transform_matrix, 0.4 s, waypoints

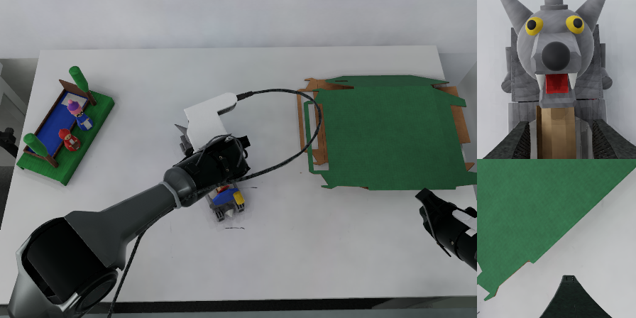R 220 -301 177, 63 9 -77, -53 -67 -51, 0. L 362 70 87, 42 20 -88, 42 -91 -1, 40. Camera 4 -3 850, 42 1 -91, 0 -100 -1
right matrix: 0.567 -0.532 0.629 0.220 -0.734 -0.673 0.091 -0.301 0.375 -0.513 -0.772 0.177; gripper: 0.000
left matrix: 0.803 0.422 0.422 0.362 0.370 -0.907 0.203 0.070 0.468 -0.007 -0.884 0.087; gripper: 0.040

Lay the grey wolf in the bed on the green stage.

right matrix: 0.569 -0.532 0.627 0.228 -0.741 -0.662 0.112 -0.298 0.355 -0.529 -0.771 0.174
left matrix: 0.796 0.427 0.429 0.363 0.377 -0.904 0.200 0.072 0.473 0.002 -0.881 0.087
